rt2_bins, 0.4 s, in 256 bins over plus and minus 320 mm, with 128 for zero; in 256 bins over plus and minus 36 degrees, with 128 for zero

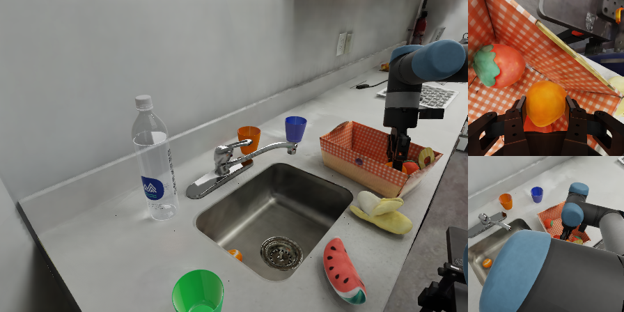R 349 -266 64, -23 31 -92, -35 86 38, 44. Camera 250 454 457, 59 -62 -51, -73 -68 -1

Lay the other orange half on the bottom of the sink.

0 130 126 137 126 131 128 244
